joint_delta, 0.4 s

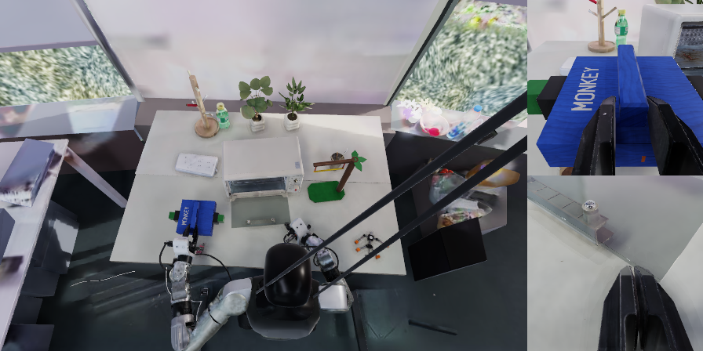R joints -14 -21 19 -27 13 46 19, 285 -19 21, 62 64 -44, 71 -70 -2, 0. L joints 44 46 41 -25 -64 -1 -18, 218 324 155, 99 -2 -11, -2 -100 2, 18. Camera -84 47 1137, 47 3 -88, 5 -100 -1

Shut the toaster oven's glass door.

R405535431374554724458500 L500500500500500500500482
